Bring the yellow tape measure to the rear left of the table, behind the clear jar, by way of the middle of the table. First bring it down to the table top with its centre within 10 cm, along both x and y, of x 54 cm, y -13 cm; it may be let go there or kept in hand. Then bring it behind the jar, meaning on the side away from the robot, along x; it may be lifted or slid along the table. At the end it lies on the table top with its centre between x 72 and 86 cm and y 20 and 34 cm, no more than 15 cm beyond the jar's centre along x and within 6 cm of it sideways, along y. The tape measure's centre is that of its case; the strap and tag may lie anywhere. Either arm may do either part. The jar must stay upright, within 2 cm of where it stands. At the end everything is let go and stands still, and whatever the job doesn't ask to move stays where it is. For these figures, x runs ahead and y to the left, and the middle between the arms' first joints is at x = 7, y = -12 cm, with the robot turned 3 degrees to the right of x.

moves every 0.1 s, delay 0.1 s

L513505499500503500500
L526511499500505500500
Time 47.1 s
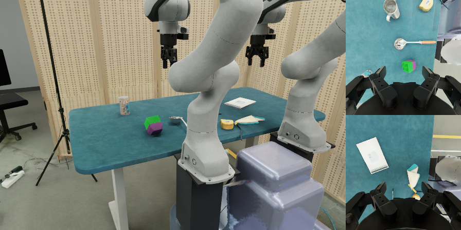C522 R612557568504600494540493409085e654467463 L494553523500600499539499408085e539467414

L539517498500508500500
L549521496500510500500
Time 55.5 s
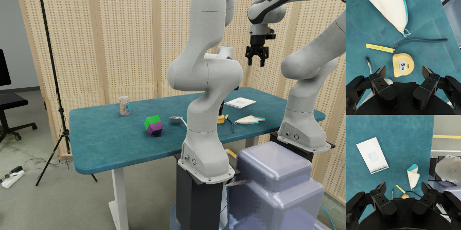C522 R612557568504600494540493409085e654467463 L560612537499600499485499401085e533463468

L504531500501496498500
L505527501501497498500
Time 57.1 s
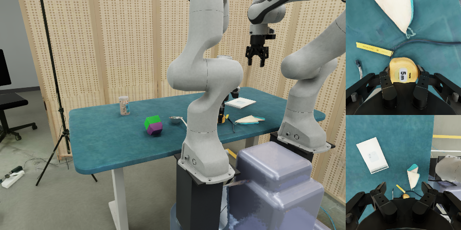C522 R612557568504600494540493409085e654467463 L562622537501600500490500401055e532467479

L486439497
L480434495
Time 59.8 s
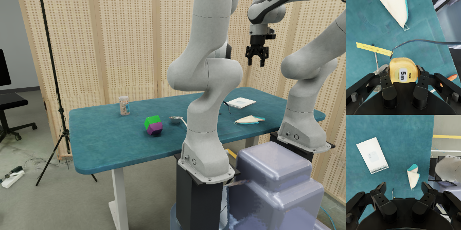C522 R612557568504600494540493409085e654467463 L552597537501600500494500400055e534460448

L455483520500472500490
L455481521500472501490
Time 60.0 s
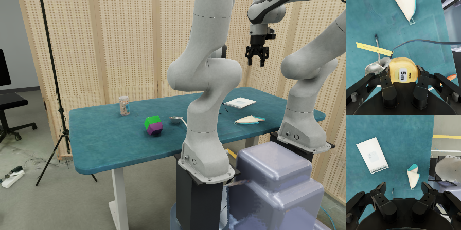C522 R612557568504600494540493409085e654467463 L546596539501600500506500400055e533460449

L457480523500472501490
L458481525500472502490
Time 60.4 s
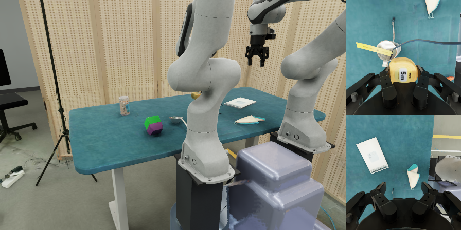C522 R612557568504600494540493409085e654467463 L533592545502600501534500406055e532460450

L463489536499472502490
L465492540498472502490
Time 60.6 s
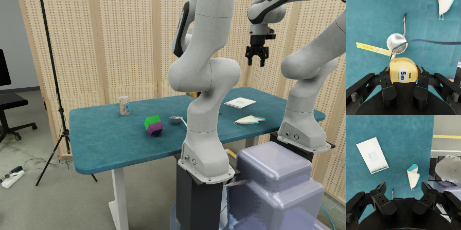C522 R612557568504600494540493409085e654467463 L528589549502600502546501411055e531460451

L470495545498472502490
L473498548497472502490
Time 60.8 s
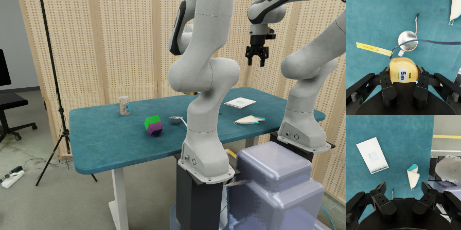C522 R612557568504600494540493409085e654467463 L523588554502600502558501419055e530460455

L478502552497472501490
L481505553498472501490
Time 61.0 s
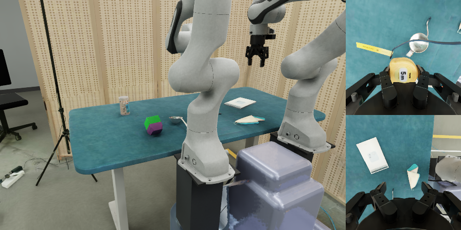C522 R612557568504600494540493409085e654467463 L520587560502600502569500428055e527461460

L482513553498472501490
L482519552498472502490
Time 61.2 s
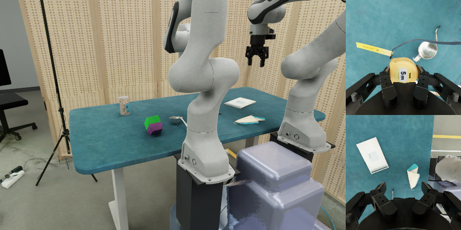C522 R612557568504600494540493409085e654467463 L517587567502600502578500438055e525462466

L484528546497472502490
L485536542497472502490
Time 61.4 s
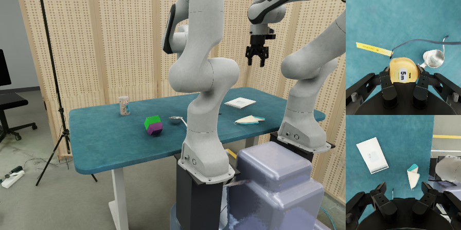C522 R612557568504600494540493409085e654467463 L516589573502600502586499449055e522464472

L488544534498476502490
L491549528499481503490
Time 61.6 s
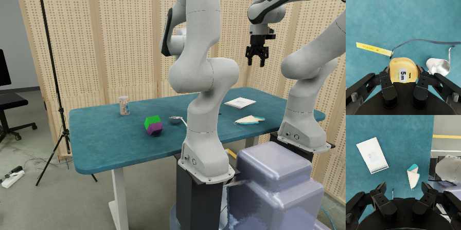C522 R612557568504600494540493409085e654467463 L514594578503600500592497461055e518467479

L494542522500487503490
L496542516500493504490
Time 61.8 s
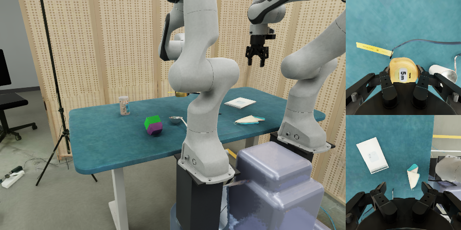C522 R612557568504600494540493409085e654467463 L513601580504600499595496470055e516470485

L497538513501496504490
L497535512501498504490
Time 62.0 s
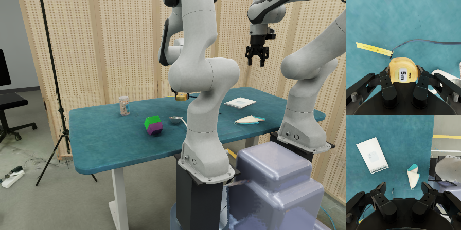C522 R612557568504600494540493409085e654467463 L513607581504600499596496474055e514473489

L497525510502499504490
L496521510502500504490
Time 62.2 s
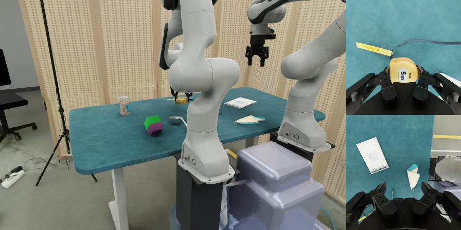C522 R612557568504600494540493409085e654467463 L513612582504600499597496474055e514475492

L496518509502500504490
L496517509502500505490
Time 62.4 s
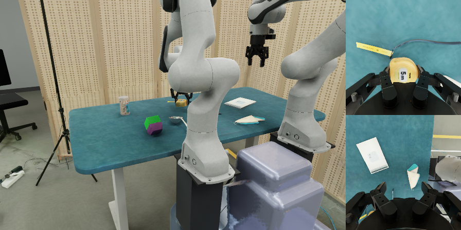C522 R612557568504600494540493409085e654467463 L513615582504600499597496474055e513476494

L496516509501499505490
L497514508501499504490
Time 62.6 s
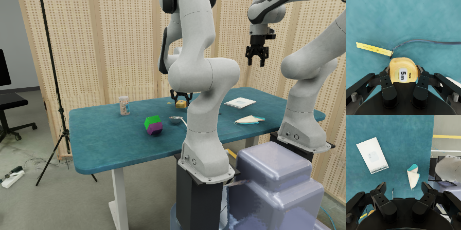C522 R612557568504600494540493409085e654467463 L512617582504600499597496474055e513478496

L497512509501500504490
L497512509502500504490
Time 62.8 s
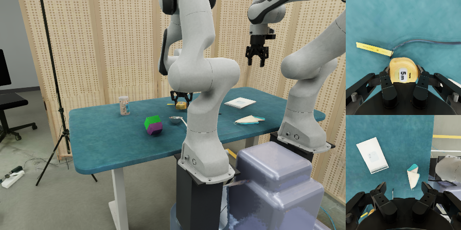C522 R612557568504600494540493409085e654467463 L513619582504600498597496475055e512479497

L496511508502500504490
L496512508502500504490
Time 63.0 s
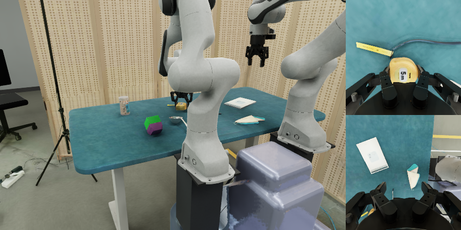C522 R612557568504600494540493409085e654467463 L513621582504600498597496475055e512479498

L496509507502500504490
L496506508502500504490
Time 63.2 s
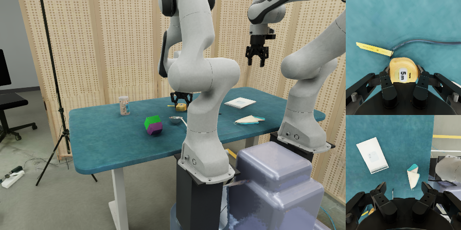C522 R612557568504600494540493409085e654467463 L513622582504600499597496475055e512480498

L497505508502500504490
L497505507501500504490
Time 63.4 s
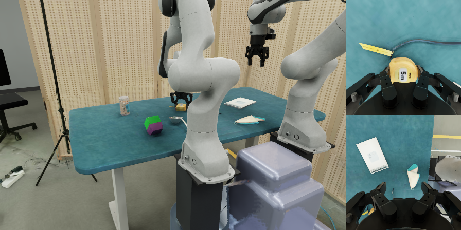C522 R612557568504600494540493409085e654467463 L513622582504600499597496475055e512480499

L497505507501500504490
L497505507501500504490
L498504506501500504490
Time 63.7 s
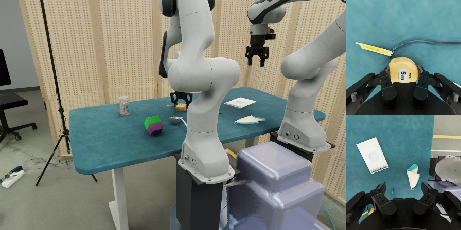C522 R612557568504600494540493409085e654467463 L512622583503600499597497475055e512480499

L499504504
L499504502
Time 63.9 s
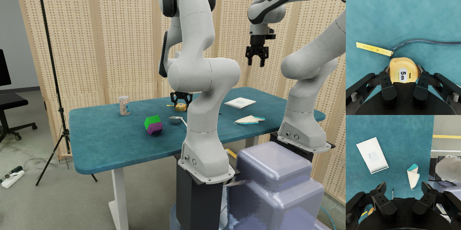C522 R612557568504600494540493409085e654467463 L512622584501600500597499475055e513480499

L499504500
L499504499
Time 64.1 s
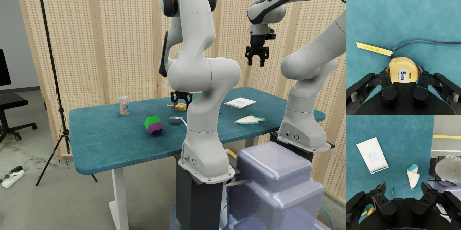C522 R612557568504600494540493409085e654467463 L512622584500600500597500475055e514481500

L499504499
L499504499
L499504499
L499504499
L499504499
L499504499
L499504499
L497493500
L494481501
L484466505500497499490
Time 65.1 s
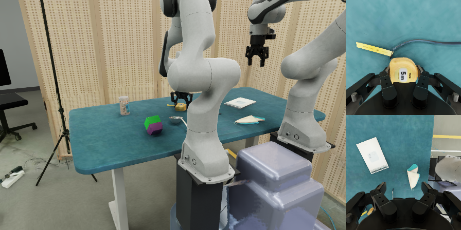C522 R612557568504600494540493409085e654467463 L512622585500600500597500475055e514481500

L475452508500494499490
L465451509499492499490
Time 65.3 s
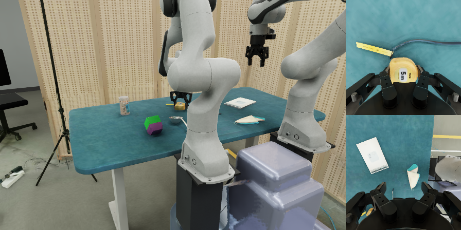C522 R612557568504600494540493409085e654467463 L510621586499600501597501476055e513480499

L459455509499491498490
L461464507498491498490
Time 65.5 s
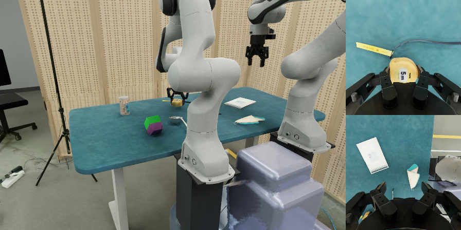C522 R612557568504600494540493409085e654467463 L504615589498600502598502480055e512479498

L462475508498491497490
L462483509498491496490
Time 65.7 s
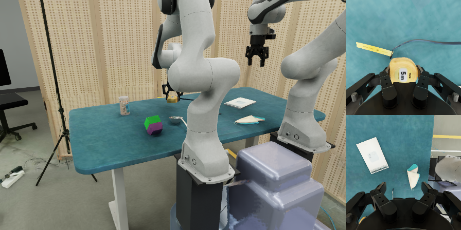C522 R612557568504600494540493409085e654467463 L497611591497600502599503485055e511479497

L465488511498492496490
L463491514498492496490
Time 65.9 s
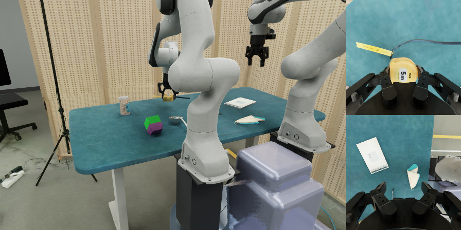C522 R612557568504600494540493409085e654467463 L491610593496600501599504490055e510479497

L462493516499491495490
L464493516499491495490
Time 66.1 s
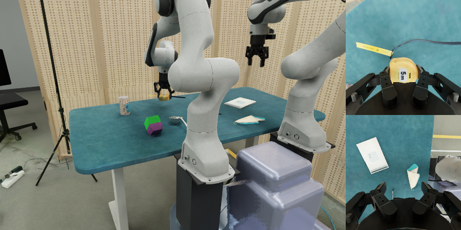C522 R612557568504600494540493409085e654467463 L484610595496600501600504494055e508481499

L462492516499491495490
L461491515499491495490
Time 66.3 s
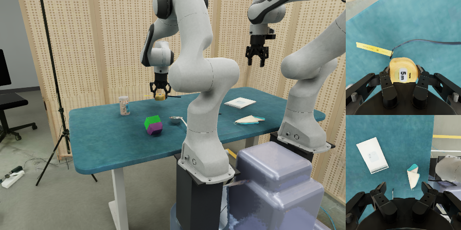C522 R612557568504600494540493409085e654467463 L478610597496600501600504498055e506484500

L463490514499492495490
L461490512499491495490
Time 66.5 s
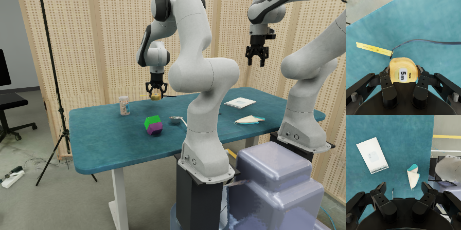C522 R612557568504600494540493409085e654467463 L471610599496600501600504503055e503486502

L460490511499491495490
L462490509500491495490
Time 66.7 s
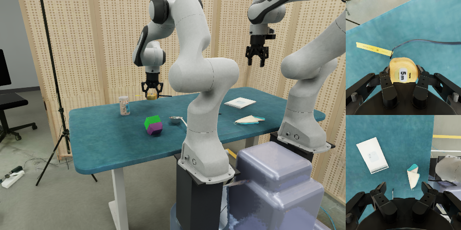C522 R612557568504600494540493409085e654467463 L464610600495600500600505507055e501488503

L461490506500491494490
L460490503500491494490
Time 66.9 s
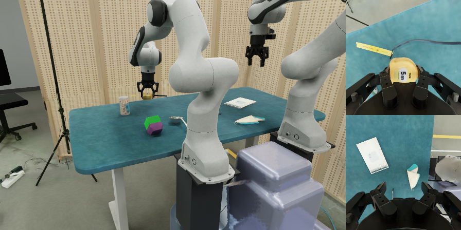C522 R612557568504600494540493409085e654467463 L457611601495600500599505511055e499491505

L461489501500491494490
L460488498500491494490
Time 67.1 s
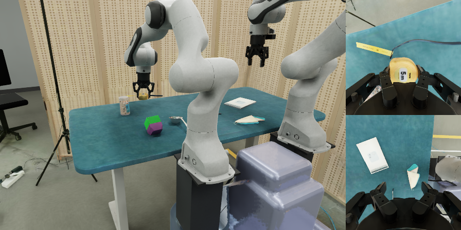C522 R612557568504600494540493409085e654467463 L450611601495600500599505516055e497493505

L460488495501491494490
L463488493501492494490
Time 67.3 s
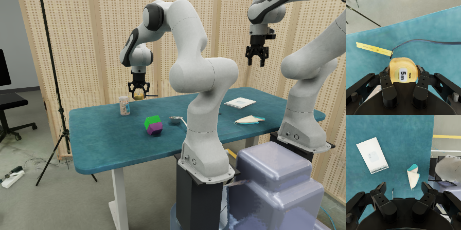C522 R612557568504600494540493409085e654467463 L443611600495600499598505521055e494495506

L463488490501495494490
L463489487501497494490
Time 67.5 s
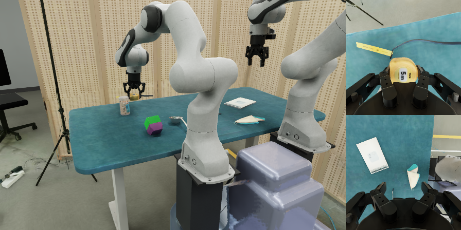C522 R612557568504600494540493409085e654467463 L436611599495600499597505525055e492497506

L465489487501500494490
L467497487501501494490
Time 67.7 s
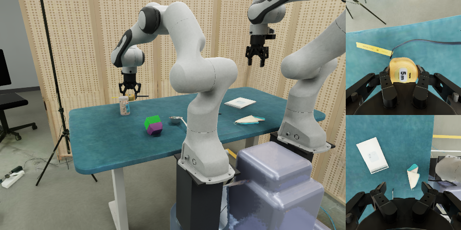C522 R612557568504600494540493409085e654467463 L430611597495600499596505527055e490498505

L471503489502502494490
L477507492502502494490
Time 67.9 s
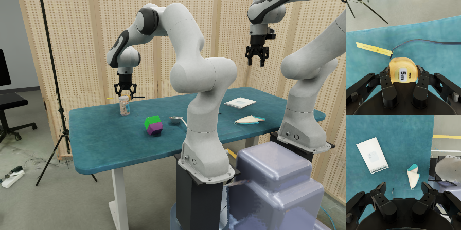C522 R612557568504600494540493409085e654467463 L424612594495600498596506528055e487500505

L486510496502502494490
L493509501502502494490
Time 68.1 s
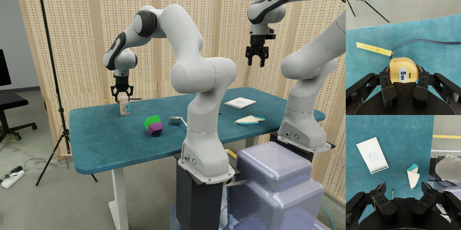C522 R612557568504600494540493409085e654467463 L420615592495600498596505528055e485502505

L497507504503502494490
L499504506504502495490
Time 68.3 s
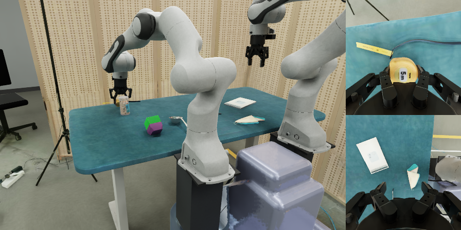C522 R612557568504600494540493409085e654467463 L418619591496600497596505528055e484504506

L499500506504502495490
L499497505504501495490
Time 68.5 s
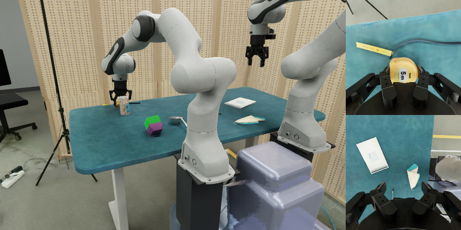C522 R612557568504600494540493409085e654467463 L418621591496600497596505528055e483506506

L500496505504501495490
L500496505504501495490
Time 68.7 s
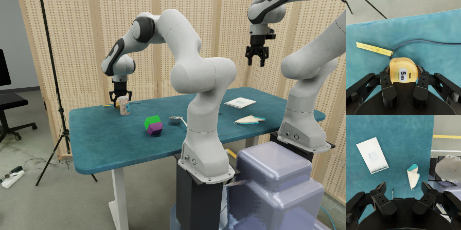C522 R612557568504600494540493409085e654467463 L418623591496600497596505528055e483507507

L501499504504502495490
L501501504504502495490
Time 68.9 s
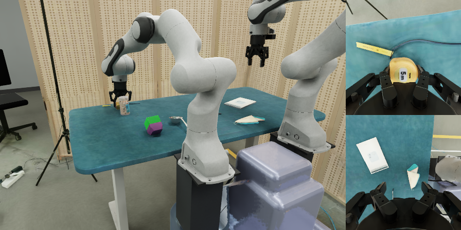C522 R612557568504600494540493409085e654467463 L418623591496600497596504528055e483507507

L501501503504502495490
L501501503504501496490
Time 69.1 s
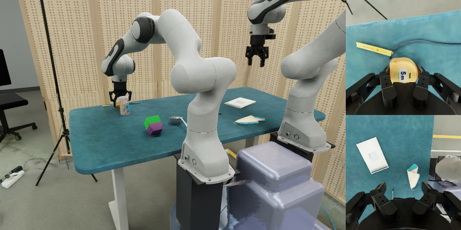C522 R612557568504600494540493409085e654467463 L418623591496600497596504527055e483507507

L501501503503501496490
L501501503503501496490
L502501503503501496490
L502501503503501496490
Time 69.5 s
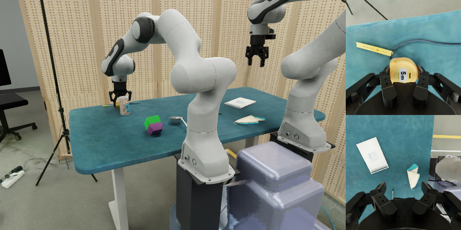C522 R612557568504600494540493409085e654467463 L417623591496600497596504527055e483507507

L502501503503501496490
L502500503502501497490
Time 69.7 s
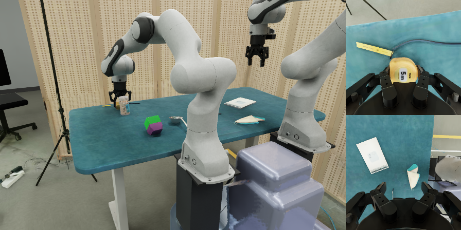C522 R612557568504600494540493409085e654467463 L417623591498600498596503527055e483507507

L502500503502501497490
L502500502
